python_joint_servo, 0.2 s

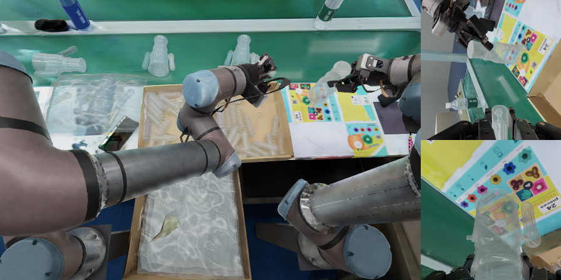R joints 46 -85 123 -129 -51 -92, 537 -482 144, 46 45 -76, -74 67 -6, 60. L joints 28 -60 104 -197 -84 -94, 508 -221 222, 52 -73 -45, -28 36 -89, 23. Camera 86 -9 757, 35 -3 -94, -4 -100 2
right.servo_j([0.806, -1.476, 2.139, -2.255, -0.883, -1.609])
right.gripper.move(0.060)
left.servo_j([0.489, -1.043, 1.819, -3.445, -1.467, -1.637])
left.gripper.move(0.023)

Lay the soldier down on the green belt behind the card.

right.servo_j([0.806, -1.479, 2.139, -2.261, -0.882, -2.215])
right.gripper.move(0.020)
left.servo_j([0.534, -1.008, 1.819, -3.530, -1.597, -1.641])
left.gripper.move(0.000)
